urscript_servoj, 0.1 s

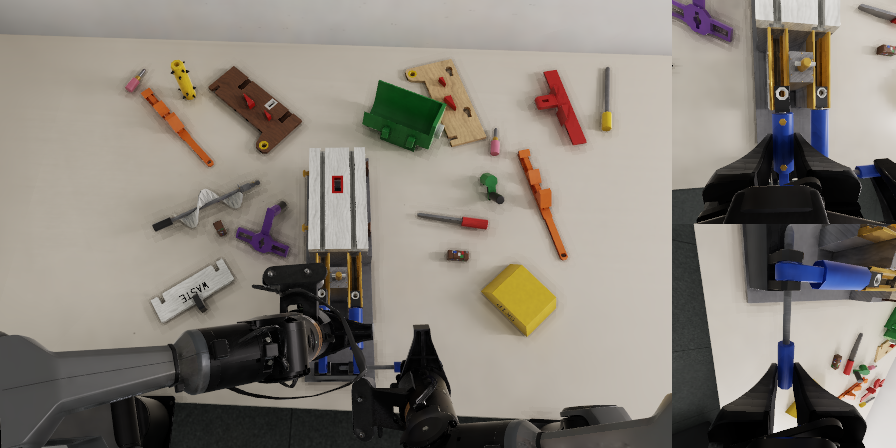R joints 95 83 -36 -38 56 26, 93 -92 85, 49 -3 -87, 87 7 49, 14. L joints -73 84 -45 17 44 -86, 137 45 106, 27 -14 -95, 5 -99 16, 20. Camera -3 12 840, 38 3 -93, 5 -100 -1
servoj([1.6651, 1.4556, -0.6203, -0.6586, 0.9711, 0.4467]) # right
rq_move(218) # right
servoj([-1.2824, 1.4741, -0.7931, 0.3054, 0.7657, -1.5037]) # left
rq_move(202) # left

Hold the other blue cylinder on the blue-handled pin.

rq_move(255) # right
servoj([-1.2738, 1.4714, -0.7806, 0.3036, 0.7762, -1.4968]) # left
rq_move(241) # left
